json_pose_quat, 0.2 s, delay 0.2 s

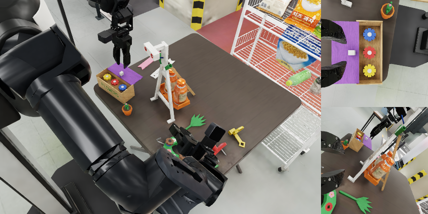R 354 -262 17, 36 84 -41, 58 -54 -61, 35. L 404 215 -23, -17 -3 -99, -17 99 0, 45. Camera -38 -644 820, 39 49 -78, 78 -63 0
{"right": {"position": [0.354, -0.262, 0.017], "rotation": [0.444, -0.818, -0.183, -0.316], "gripper": 0.035}, "left": {"position": [0.404, 0.215, -0.023], "rotation": [0.085, 0.084, -0.993, 0.007], "gripper": 0.045}}

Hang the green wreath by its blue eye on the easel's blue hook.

{"right": {"position": [0.311, -0.298, -0.026], "rotation": [0.504, -0.805, 0.026, -0.312], "gripper": 0.034}, "left": {"position": [0.404, 0.214, -0.023], "gripper": 0.046}}
